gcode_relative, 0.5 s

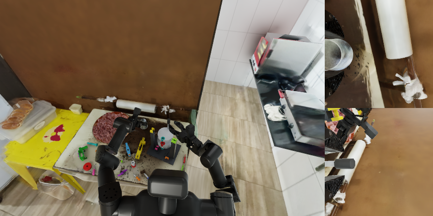R 535 -36 334, 80 58 -18, 59 -81 -1, 40. L 727 212 104, 64 -30 -71, -41 -91 2, 56. Camera -121 26 1207, 68 1 -73, 4 -100 2

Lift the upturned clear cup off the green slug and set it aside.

T1 G91 G1 X0.0 Y0.0 Z0.0 A0.0 B0.0 C0.0 S39.6
T2 G91 G1 X-0.3 Y-0.3 Z-10.9 A0.0 B0.0 C0.0 S55.3
